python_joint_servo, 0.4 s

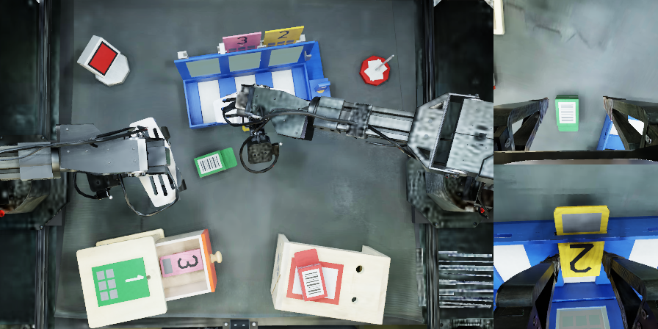R joints -17 28 1 -10 56 -109, 170 -22 29, 17 4 -98, -14 99 1, 44. L joints 6 -1 25 1 64 167, 35 134 103, 0 0 -100, 95 31 0, 63. Camera -1 1 853, 5 -2 -100, 0 -100 2
right.servo_j([-0.299, 0.482, 0.019, -0.180, 0.979, -1.904])
right.gripper.move(0.044)
left.servo_j([0.106, -0.010, 0.438, 0.009, 1.122, 2.919])
left.gripper.move(0.063)

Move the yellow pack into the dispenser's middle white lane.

right.servo_j([-0.289, 0.480, 0.026, -0.177, 0.979, -1.901])
right.gripper.move(0.054)
